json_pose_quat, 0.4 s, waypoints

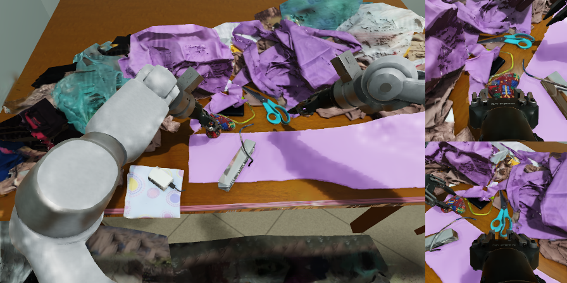R 631 -161 96, 53 25 -81, 41 -91 -1, 29. L 688 66 30, 23 -52 -82, -92 -40 0, 64. Camera 158 198 709, 55 -13 -82, -23 -97 0
{"right": {"position": [0.631, -0.161, 0.096], "rotation": [0.070, -0.930, -0.198, -0.302], "gripper": 0.029}, "left": {"position": [0.688, 0.066, 0.030], "rotation": [0.164, 0.798, -0.524, 0.249], "gripper": 0.064}}

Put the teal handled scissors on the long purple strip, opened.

{"right": {"position": [0.653, -0.195, 0.090], "rotation": [0.058, -0.936, -0.184, -0.293], "gripper": 0.024}, "left": {"position": [0.688, 0.066, 0.088], "rotation": [0.165, 0.797, -0.524, 0.251], "gripper": 0.023}}
